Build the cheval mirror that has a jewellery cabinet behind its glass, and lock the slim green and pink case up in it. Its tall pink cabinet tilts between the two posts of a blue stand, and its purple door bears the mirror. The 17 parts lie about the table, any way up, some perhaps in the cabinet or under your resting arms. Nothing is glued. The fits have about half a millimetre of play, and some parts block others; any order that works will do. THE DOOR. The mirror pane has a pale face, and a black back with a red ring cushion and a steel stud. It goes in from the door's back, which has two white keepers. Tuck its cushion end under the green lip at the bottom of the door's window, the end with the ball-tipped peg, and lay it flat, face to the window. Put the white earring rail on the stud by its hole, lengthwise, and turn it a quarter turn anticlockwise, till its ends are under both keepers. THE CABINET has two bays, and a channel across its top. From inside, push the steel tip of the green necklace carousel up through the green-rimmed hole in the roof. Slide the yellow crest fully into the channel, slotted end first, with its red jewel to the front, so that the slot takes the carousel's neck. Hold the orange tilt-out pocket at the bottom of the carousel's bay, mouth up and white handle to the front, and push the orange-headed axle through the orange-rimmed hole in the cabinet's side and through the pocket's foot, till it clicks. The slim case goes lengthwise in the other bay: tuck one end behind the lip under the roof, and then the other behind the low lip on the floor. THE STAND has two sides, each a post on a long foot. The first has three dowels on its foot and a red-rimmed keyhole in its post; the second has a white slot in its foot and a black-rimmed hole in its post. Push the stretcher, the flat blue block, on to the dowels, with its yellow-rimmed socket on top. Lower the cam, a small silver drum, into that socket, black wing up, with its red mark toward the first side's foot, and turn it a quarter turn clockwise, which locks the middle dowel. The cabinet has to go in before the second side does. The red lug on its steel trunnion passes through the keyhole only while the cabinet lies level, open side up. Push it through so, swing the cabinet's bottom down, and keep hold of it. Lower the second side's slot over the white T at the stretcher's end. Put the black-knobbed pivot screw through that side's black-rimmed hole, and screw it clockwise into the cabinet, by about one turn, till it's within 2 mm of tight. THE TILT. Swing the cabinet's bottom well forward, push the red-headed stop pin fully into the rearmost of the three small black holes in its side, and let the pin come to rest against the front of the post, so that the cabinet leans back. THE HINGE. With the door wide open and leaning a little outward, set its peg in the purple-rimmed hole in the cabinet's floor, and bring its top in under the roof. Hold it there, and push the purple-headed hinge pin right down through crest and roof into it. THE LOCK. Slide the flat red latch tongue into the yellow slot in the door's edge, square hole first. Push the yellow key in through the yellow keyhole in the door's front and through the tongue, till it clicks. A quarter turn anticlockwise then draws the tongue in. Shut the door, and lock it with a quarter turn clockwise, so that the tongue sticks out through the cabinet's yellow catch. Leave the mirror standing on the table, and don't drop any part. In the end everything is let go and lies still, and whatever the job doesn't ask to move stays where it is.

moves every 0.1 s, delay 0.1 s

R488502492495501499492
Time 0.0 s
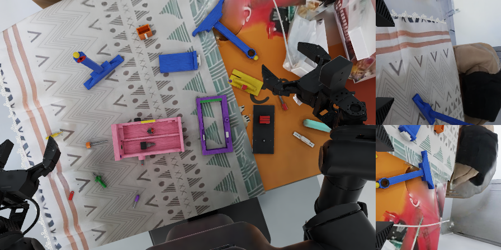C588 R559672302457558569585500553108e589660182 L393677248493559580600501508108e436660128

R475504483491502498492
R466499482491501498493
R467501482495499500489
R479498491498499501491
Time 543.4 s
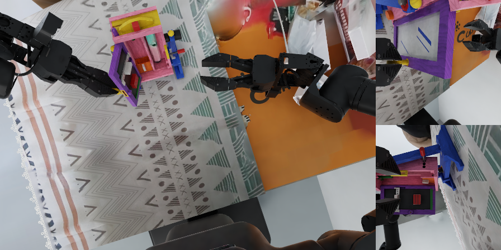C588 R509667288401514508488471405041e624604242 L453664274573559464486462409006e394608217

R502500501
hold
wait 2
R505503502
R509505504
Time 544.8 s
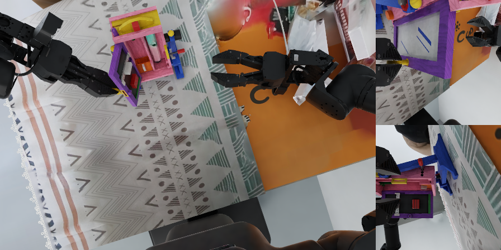C588 R516670291401514508488471405041e625605242 L453664274573559464486462409006e394608216

hold
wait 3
L505499499499494502495
L510498497498488504495
L511497496499486505495
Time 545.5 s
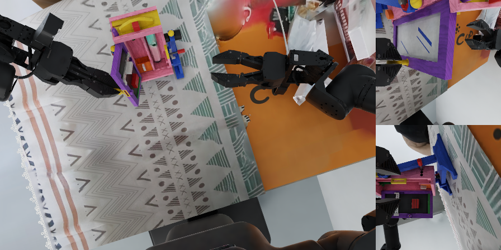C588 R516670291401514508488471405041e624605242 L455664274574560470495460409006e392607214

L511497497499486505495
L511497497499486505495
L512497498500486505495
L512498499500486505495
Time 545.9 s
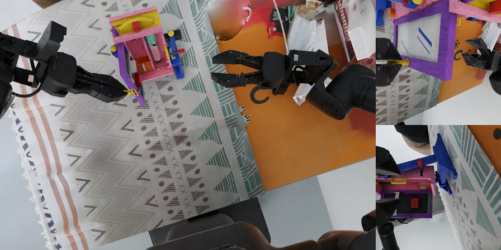C588 R516670291401514508488471405041e624605242 L460663273575564485518458411006e386604206

L512498499500486505495
L511498500500486505495
L511498501499486505495
L511498502499486505495
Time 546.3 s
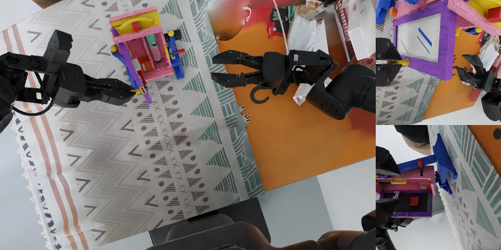C588 R516670291401514508488471405041e624605242 L466663273572569500540458418006e383603202

L511498502500486505495e498506495
L511499503500486505495e499508496
L511499504499486504495
L511499505499486505495
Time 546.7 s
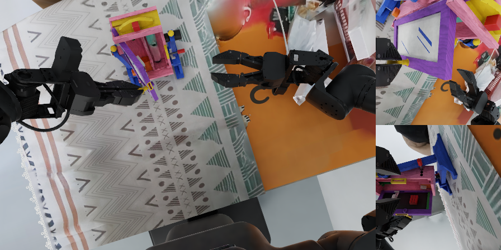C588 R516670291401514508488471405041e624605242 L470662274565574513559460430006e383604200

L511500505499486505495
L511500506500486505495
L510501507500486504495
L510501507499486504495
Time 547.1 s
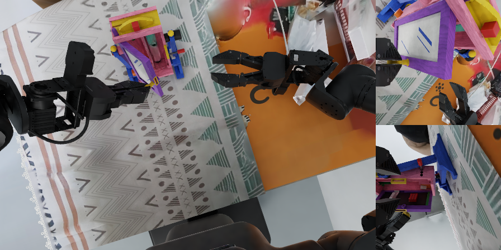C588 R516670291401514508488471405041e624605242 L475662276556579525575464445006e383605202

L510502507499485505495
L509502508499485505495
L509502508499486505495
L508503509499486505495e508511510
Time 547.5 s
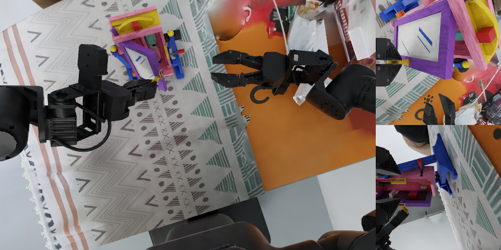C588 R516670291401514508488471405041e624605242 L479663279543583534588469464006e385607204

L508503510499485505495e509513511
L508502511499485504495
L507502510499486504495
L506503510499486505495
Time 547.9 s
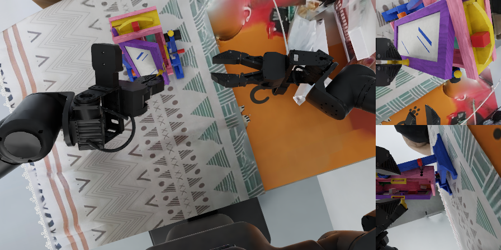C588 R516670291401514508488471405041e624605242 L482664283530586541595475484006e390610210

L506503510499485505495
L505503510499485505495
L505504511499485504495
L504504511499487504495
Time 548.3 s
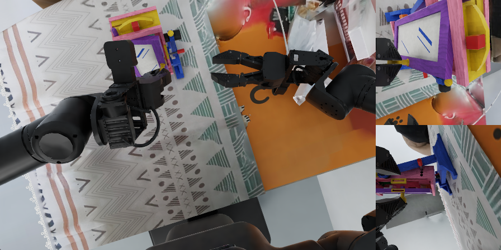C588 R516670291401514508488471405041e624605242 L484665288514589544598481506006e396613217

L502503510499488504495
L501502508500490503495
L500503507500492503495e510488512
L500503507499493503495e509483513
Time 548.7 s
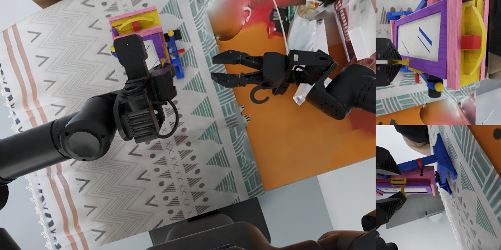C588 R516670291401514508488471405041e624605242 L485667291504590544597485521006e402614222

L499501508500493503495
L499501505500496502514
L499501502500499501513e502494503
L498500502500500501511e500494501
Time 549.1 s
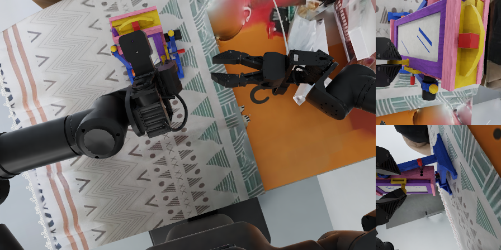C588 R516670291401514508488471405041e624605242 L485667293499590544596488526014e405611226

hold
hold
hold
hold
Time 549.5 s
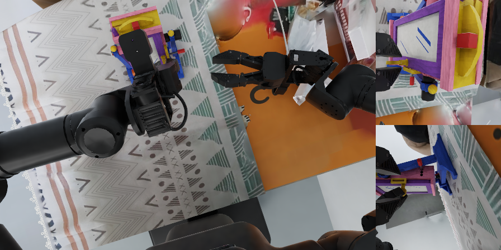C588 R516670291401514508488471405041e624605242 L485667293499590544596488526018e404610226

hold
L500492496
L500484491
L501472488
L500466485e493470499
L501477492e495474500
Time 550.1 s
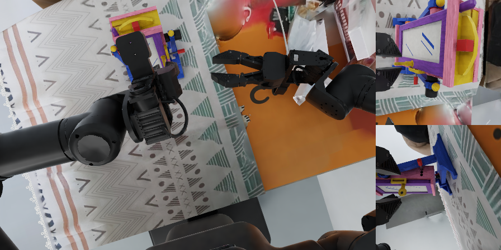C588 R516670291401514508488471405041e624605242 L485658288499590543596489527018e404606226

L499490500
hold
hold
hold
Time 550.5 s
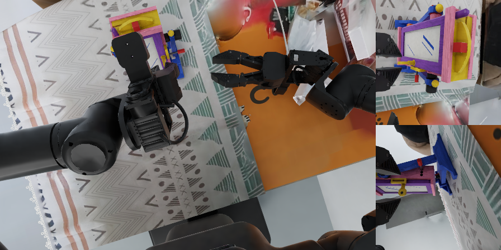C588 R516670291401514508488471405041e624605242 L485656288498590544596489526018e400602223

L491496489502503496500
L482492479505506493500
L477490474506506492500
L487494481503504495500e475491470
L487493482503505495500e476490467
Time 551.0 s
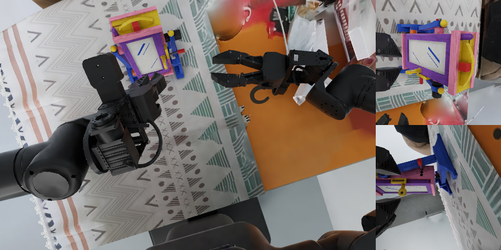C588 R516670291401514508488471405041e624605242 L478653279510587549596478519018e388601209

L481490478505506494500
L475490474506506493500
L486493483504505495500
L485494483504504496500
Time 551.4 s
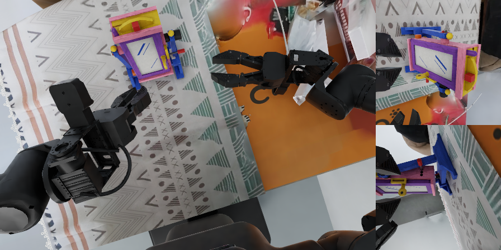C588 R516670291401514508488471405041e624605242 L470649271522582553595469509018e379599190

L482490478505506493500
L478490476505506493500
L483493484504503496500
L487494487503503497500
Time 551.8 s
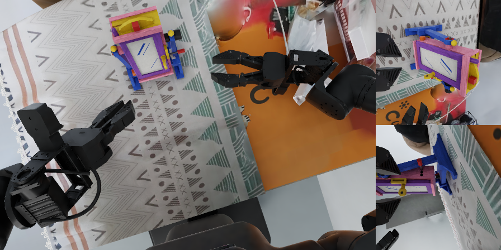C588 R516670291401514508488471405041e624605242 L463646263533576556592460499018e375599169

L489494487503504496500
L487494490503502497500
L490495491502502498500
L492496492502502498500
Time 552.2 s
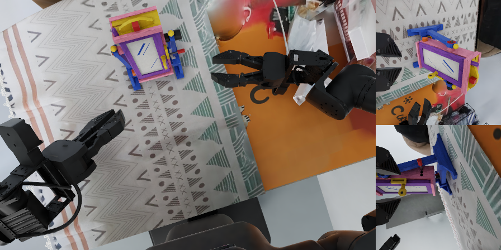C588 R516670291401514508488471405041e624605242 L459644258540572557589456493018e375598157

L493497495502501498500
L494497496502501499500
L495497496501501499500
L495497496501501499500
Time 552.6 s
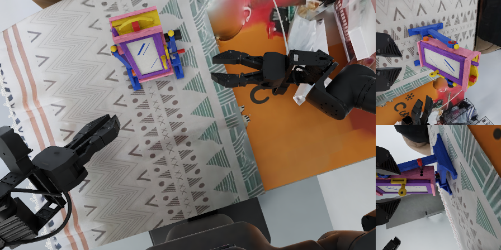C588 R516670291401514508488471405041e624605242 L457643255543570557588454491018e376598150

L494498497502501499500
L495498498
L497499499
hold
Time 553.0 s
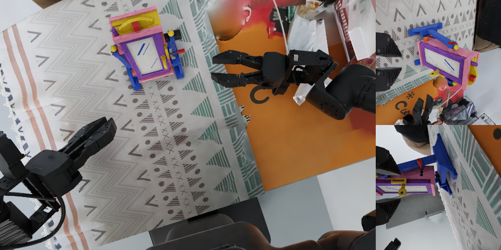C588 R516670291401514508488471405041e625604241 L456643254544569558588453489018e377598147

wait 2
R495493501497504494500
R490486501494507488500
R487475501494507487500
R486475502494508487500
